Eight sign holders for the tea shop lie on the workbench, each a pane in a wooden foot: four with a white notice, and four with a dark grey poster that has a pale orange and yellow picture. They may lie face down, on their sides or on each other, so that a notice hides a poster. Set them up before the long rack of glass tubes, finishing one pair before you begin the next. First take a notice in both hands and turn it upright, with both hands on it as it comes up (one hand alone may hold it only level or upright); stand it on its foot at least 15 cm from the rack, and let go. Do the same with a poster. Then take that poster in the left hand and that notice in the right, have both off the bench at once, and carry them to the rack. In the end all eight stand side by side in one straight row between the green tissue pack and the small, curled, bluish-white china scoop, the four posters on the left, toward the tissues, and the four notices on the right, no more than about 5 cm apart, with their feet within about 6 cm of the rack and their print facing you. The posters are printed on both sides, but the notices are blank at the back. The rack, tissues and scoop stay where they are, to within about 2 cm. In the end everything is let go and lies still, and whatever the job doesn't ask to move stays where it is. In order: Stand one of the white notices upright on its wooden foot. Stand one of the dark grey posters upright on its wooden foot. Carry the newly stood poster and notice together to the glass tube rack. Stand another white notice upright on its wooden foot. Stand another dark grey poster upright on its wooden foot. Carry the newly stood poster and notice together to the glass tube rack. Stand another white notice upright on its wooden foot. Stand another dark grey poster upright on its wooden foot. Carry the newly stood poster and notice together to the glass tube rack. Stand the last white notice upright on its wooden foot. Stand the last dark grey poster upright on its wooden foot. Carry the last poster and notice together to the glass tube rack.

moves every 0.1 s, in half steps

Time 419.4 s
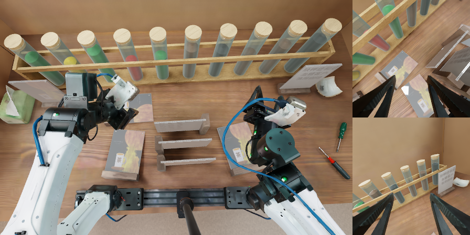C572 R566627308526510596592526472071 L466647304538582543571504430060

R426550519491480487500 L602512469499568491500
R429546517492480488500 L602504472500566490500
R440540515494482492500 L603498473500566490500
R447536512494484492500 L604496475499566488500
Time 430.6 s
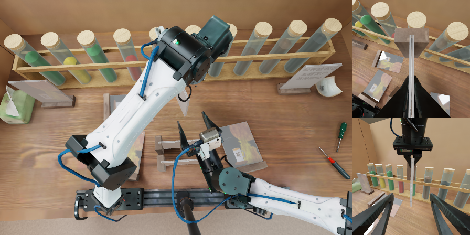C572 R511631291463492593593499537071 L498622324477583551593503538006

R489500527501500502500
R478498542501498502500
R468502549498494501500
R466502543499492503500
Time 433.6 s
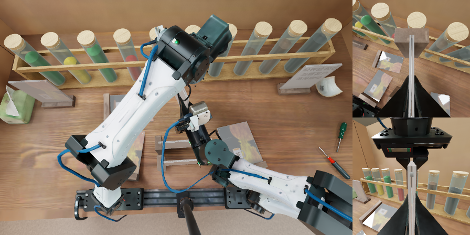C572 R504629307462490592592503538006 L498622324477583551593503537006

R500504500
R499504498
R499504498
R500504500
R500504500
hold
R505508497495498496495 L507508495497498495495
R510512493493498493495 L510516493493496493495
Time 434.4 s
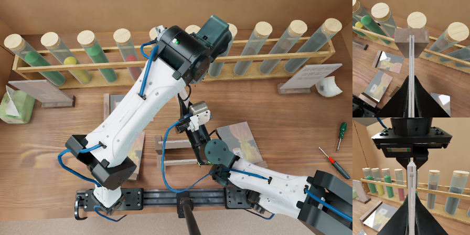C572 R504630307462491592592503538006 L498622324477583551593503537006

R524520486487494487495 L519534489484494487495
R535528481480490482494 L528548484476490480495
R545532477477488477494 L536558478469486473495
R545530474476486475494 L535558476468484471495
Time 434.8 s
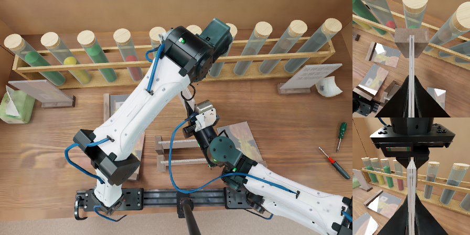C572 R510634304458508590591500542006 L502629322483590541591499541006

R545528474475484474494 L535558473466484468495
R544524475475482474495 L534558472463482467495
R540520477475480474495 L531558471460482467495
R540520477472480473495 L535558469459482465495
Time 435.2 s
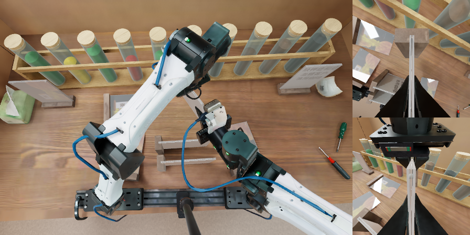C572 R518639301454531583586495550006 L509639318494597523587494548006

R541518479471480472495 L536556468457482466495
R540512480471480472495 L536552468457482466495
R538508481474480472495 L536550468457482466495
R536504482474480472495 L536548468456482465495
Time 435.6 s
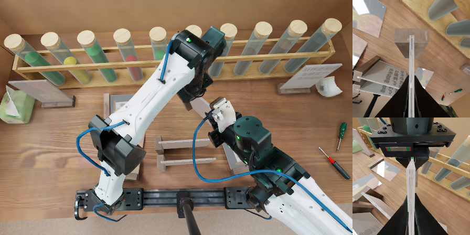C572 R526642297454554570581492559006 L516647313510599503582490557006

R536500485474480472495 L536544468456482465495
R535498488474478472495 L536540468456482465495
R534494489474478472495 L538536467455482466495
R534492489474478472495 L538532467455482466495
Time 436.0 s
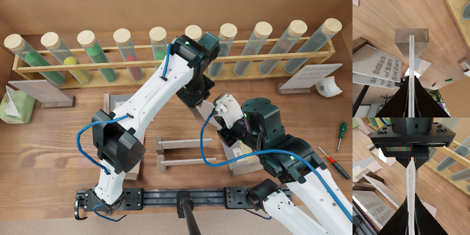C572 R533643294459575553574493567006 L522652308527595485574490566006

R532488490474478472494 L540528466455482466495
R533486492474478472494 L540526466455482466495
R532484493474478472495 L542522466455482466495
R532484493475476474495 L541518465455484466495
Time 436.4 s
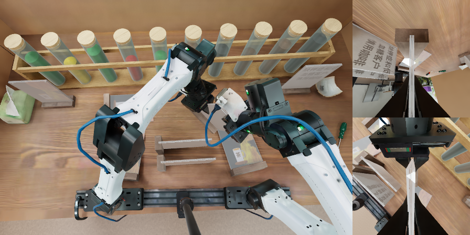C572 R539642292470590532567496575006 L529656303544585470567492574006

R530482491475476474494 L541512465456484465495
R527480494479478476494 L538508467459486468495
R518480495486480483495 L528502474466488475495
R514478495491482487494 L520498479471490479495
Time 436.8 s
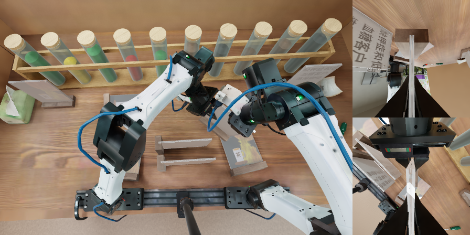C572 R543641292481597515561500579006 L535658299557572460561496579006

R513478494492484488495 L516498481475490481495
R510478493494484492495 L514496481476490483495
R508476494495484493494 L510494483478490486495
R505474494496484498495 L504492485479492488495
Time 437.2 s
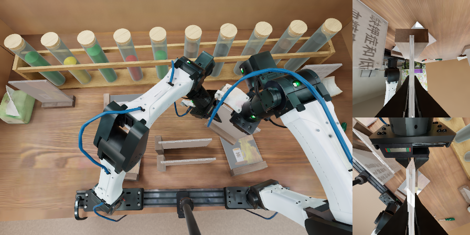C572 R546640291489599506559502581006 L539658296563564456558498581006

R504472495496484498495 L503490486479492488495
R502474496496484498494 L503490486480492489495
R501476497500486500495 L499492488483492490495
R498478497505486504494 L494492492488494493495
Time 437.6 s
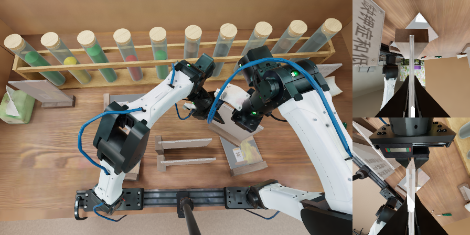C572 R547640291493600500557504582006 L541658295567559455556500583006

R495480496506488505494 L491494494489496495495
R495478496506490505494 L489492495491496497540
R495478496506490505494 L491492494491496497540
R494478499509490506494 L490492492491496497532
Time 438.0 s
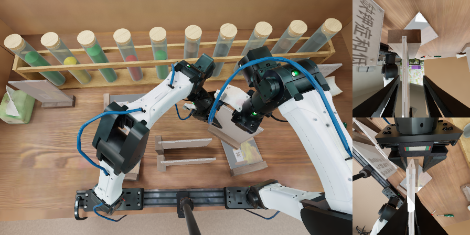C572 R547639289491600498556507582006 L541657295568558455555500583046

R499482506511490502495 L490494492491498497508
R502486503510490500495 L494498495493500497500
R504488502507492500495 L494500499
R504490502506496498494 L494502499
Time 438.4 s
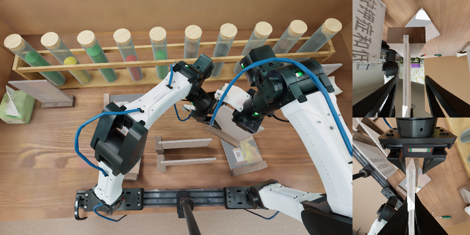C572 R546637290489599501553505585006 L541656294569556454555501584051

R504496502 L497502499
R504500499
R504502499 L499504498
R504502499
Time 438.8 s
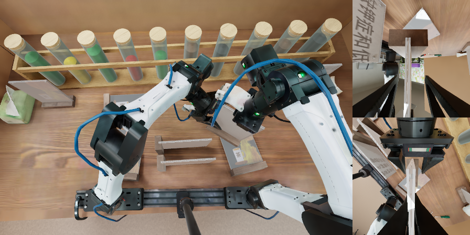C572 R547637290489599502553504585006 L541656294569555454555502584051

hold
hold
hold
hold
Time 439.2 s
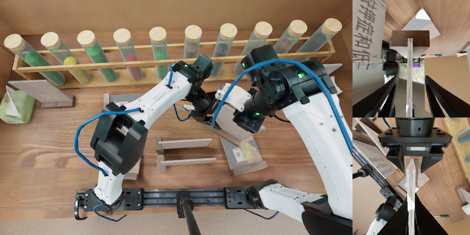C572 R547637290490599502553503585006 L541656294569555454555501584051

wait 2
L488494508
L479486515
L464470532503500498521
L455454548508500494521
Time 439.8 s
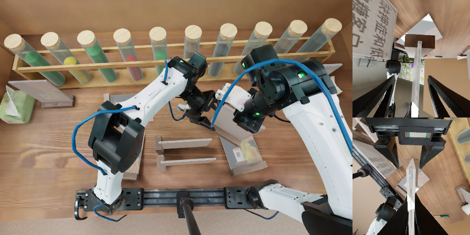C572 R547637290490599502553503585006 L535654295568556452554507584067

L456454552512502492510
R513504501498504501495 L447480539523506499500
R527506504498510501495 L437506524535512505500
R524506503498508501494 L449516511530510508500
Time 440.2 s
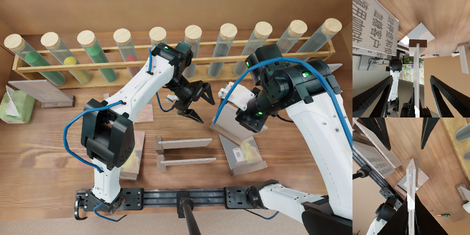C572 R549637290490599503556503583006 L526650300567559455555501584072

R542510505497514499495 L449510503530512511500
R563514508497520499495 L451506502530512511500
R574516510497524499495 L448508502529512514500
R577516510497524499495 L445510504527512515500
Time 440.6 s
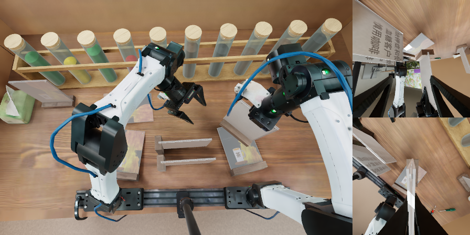C572 R559638292491600503567504574006 L518651300562567459559494580072

R578516515497524499495 L445510504526514516500
R582518514497524499495 L443512505524514517500
R556516510497514499495 L457510505520510515500
R557522509494516499495 L456510506520512515500
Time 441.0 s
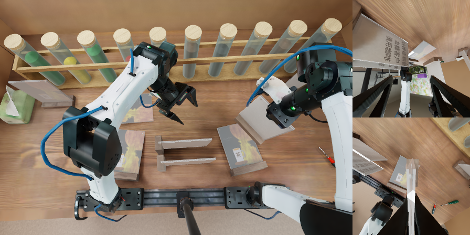C572 R572638293492600506577502563006 L511652300556574462564491576072

R564528512493520500495 L450510505521514517500
R576532516493526500495 L444510507523516516500
R580542513490530500495 L435512508525518519500
R580548511490534500495 L431512509526520521500
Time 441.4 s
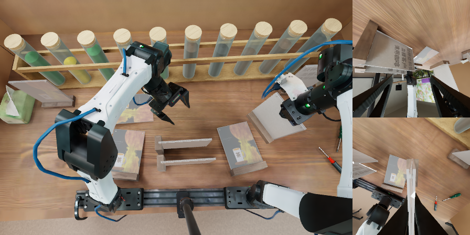C572 R584641296494600507587502549006 L504653300549580465569489571072

R562544506490528500495 L442512508524518517500
R538558496488532501495 L436512510525520519500
R522574490488538501495 L427514511527522522500
R510578486488540501495 L416514516529526524500
